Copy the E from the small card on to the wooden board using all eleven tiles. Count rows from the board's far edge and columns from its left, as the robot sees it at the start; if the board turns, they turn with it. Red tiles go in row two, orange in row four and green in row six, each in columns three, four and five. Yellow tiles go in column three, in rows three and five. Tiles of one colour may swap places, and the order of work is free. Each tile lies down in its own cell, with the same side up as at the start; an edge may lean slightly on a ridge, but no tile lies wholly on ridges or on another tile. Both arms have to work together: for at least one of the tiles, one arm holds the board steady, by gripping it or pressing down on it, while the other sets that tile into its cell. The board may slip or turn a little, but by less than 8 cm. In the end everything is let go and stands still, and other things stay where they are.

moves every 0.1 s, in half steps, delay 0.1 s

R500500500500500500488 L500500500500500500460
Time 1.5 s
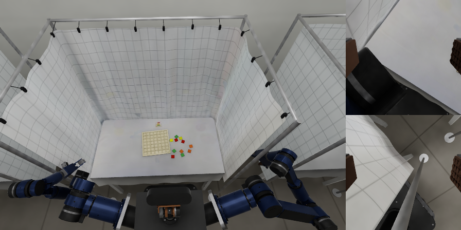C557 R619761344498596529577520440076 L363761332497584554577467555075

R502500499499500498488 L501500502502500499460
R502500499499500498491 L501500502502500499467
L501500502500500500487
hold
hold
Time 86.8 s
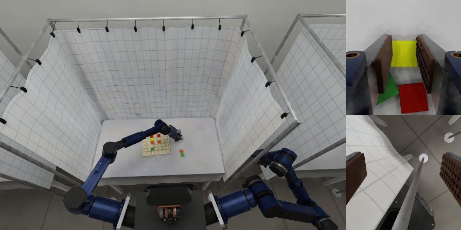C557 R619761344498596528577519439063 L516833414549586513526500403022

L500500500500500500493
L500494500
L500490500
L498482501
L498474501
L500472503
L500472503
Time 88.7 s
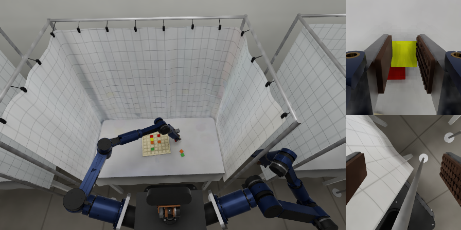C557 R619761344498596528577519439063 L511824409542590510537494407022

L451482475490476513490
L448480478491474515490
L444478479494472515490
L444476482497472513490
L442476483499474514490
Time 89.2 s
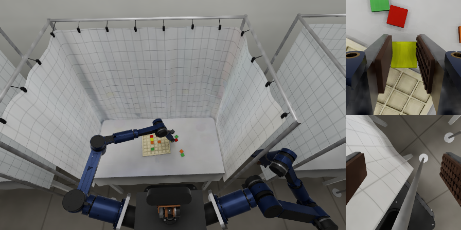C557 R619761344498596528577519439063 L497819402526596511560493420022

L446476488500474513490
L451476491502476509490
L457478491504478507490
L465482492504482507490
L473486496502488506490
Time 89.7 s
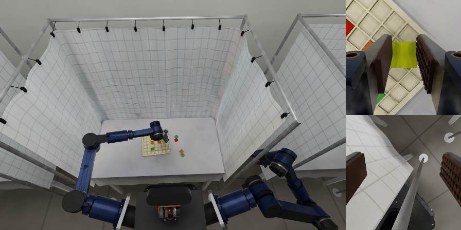C557 R619761344498596528577519439063 L483813399513598517578501437022

L486492499501492502490
L496498501
hold
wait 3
L497502500
L489508499503494503490
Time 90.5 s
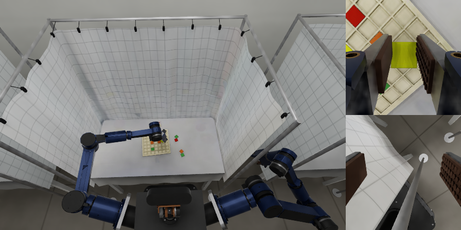C557 R619761344498596528577519439063 L480812399510598518581503441022

L477516501504486505490
L472524500504482505490
L464528501507478505490
L460532499509476505490
L458532499511474504490
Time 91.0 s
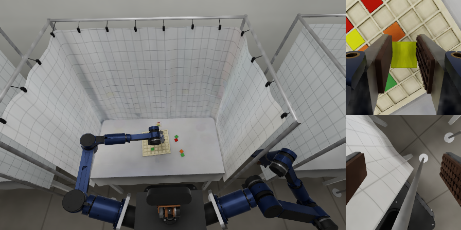C557 R619761344498596528577519439063 L473817399503597525589509456022

L459530497511470501490
L461528496514470499490
L465524495516470497490
L469520494516470494490
L474516493515474493490
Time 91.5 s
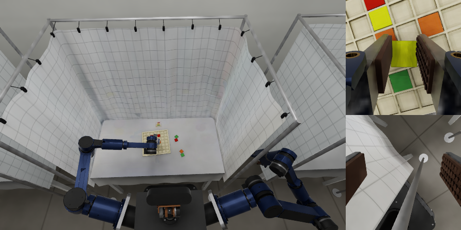C557 R619761344498596528577519439063 L463824399494593537598512486022

L478512492514476491490
L484508493515478490490
L491506492512482490490
L494504492511484491490
L495502494508488494490
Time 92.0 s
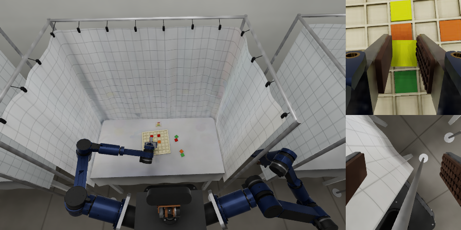C557 R619761344498596528577519439063 L458826398493587548600503509022

L498502494502494496490
hold
hold
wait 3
L501508502
L501520502
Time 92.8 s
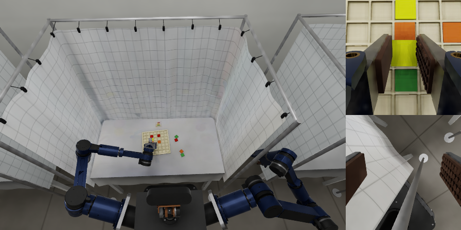C557 R619761344498596528577519439063 L457826397493586550599501513022

L502524499
L502512499
hold
hold
hold
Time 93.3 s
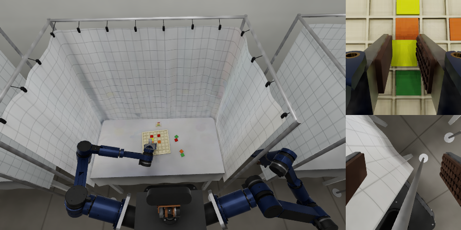C557 R619761344498596528577519439063 L457830397493586550599501514022

hold
L503504500
L504508499499500498490
L504506499
L503504500
L501504502
L501504502
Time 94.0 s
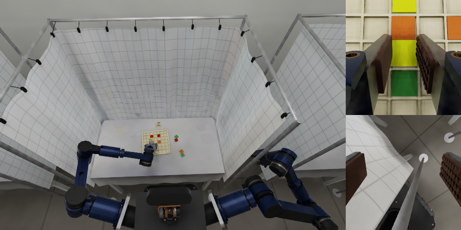C557 R619761344498596528577519439063 L458831397493587549599500514022

L500502500500500500514
L500500500500500500512
L500500500500500500509
hold
hold
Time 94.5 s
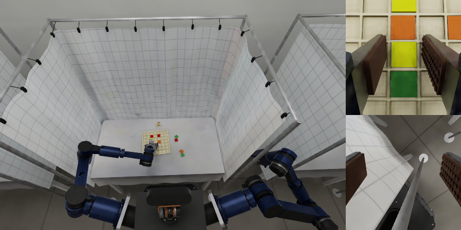C557 R619761344498596528577519439063 L458831397493587549599500514032

hold
L500494500
L502490499
L500484500
L500480500
L500474503
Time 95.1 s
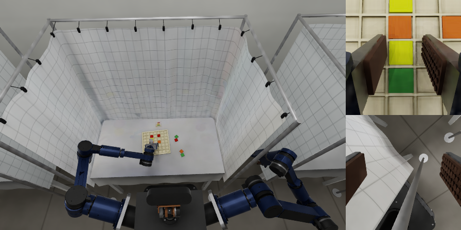C557 R619761344498596528577519439063 L459829397494587549599500513032

L500472503
L498484501
hold
hold
hold
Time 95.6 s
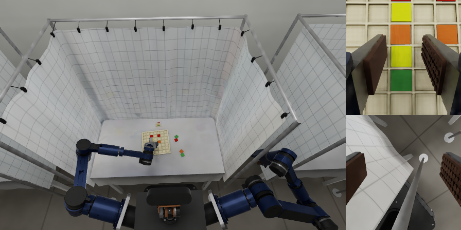C557 R619761344498596528577519439063 L459825397494587549599500513032

L505494503497506503500
L519478513491516508500
L530464517488522510500
L525466515491518508500
L514484504497508503500
L504496502
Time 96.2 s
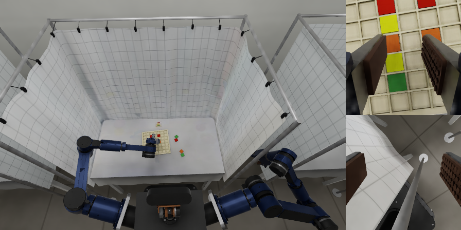C557 R619761344498596528577519439063 L463819400494590543600507499032

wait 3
L501500502
L507506502497504500500
L515510506494510502500
L523514509493514504500
L532518510491518502500
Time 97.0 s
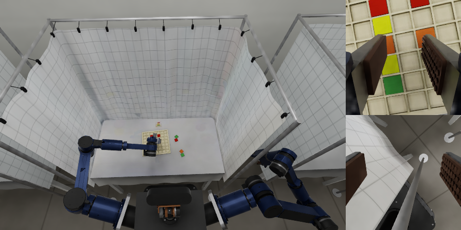C557 R619761344498596528577519439063 L465820401496591541599508493032

L537520514490520503500
L542520517490524503500
L549518519490526500500
L554518518492526499500
L555516522493528498500
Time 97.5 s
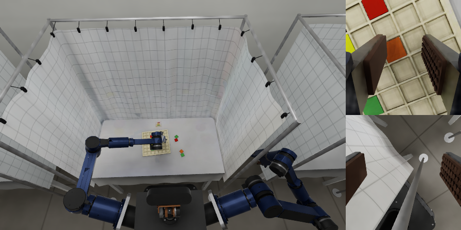C557 R619761344498596528577519439063 L477826405502595532595508470032

L557514523493530495500
L559512521495530494500
L560508523498528494500
L559504521501526494500
L556502521501526494500
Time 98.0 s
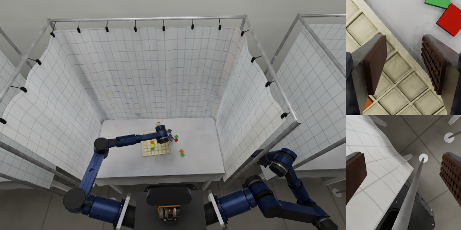C557 R619761344498596528577519439063 L493829411515595526583502444032

L550500523502524493500
L543496524505520493500
L538496518503516495500
L533496515503512495500
L523496509505510496500
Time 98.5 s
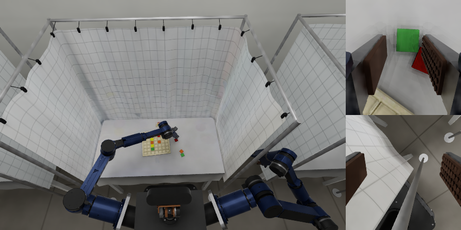C557 R619761344498596528577519439063 L505828417526594524570500428032

L512498505502506499500
L504500502
hold
hold
hold
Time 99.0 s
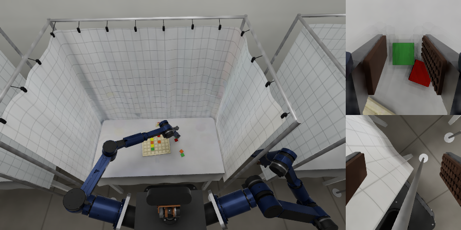C557 R619761344498596528577519439063 L508828418528593524567500426032

hold
L498506501
L501520502
L502524499
L500512497
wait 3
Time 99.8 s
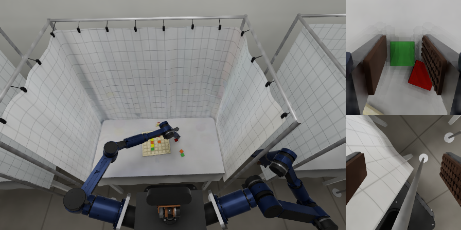C557 R619761344498596528577519439063 L508831418528593524567499426032

hold
L501504502
L500508503
L498508501
L500506500
L500504500
L500504500
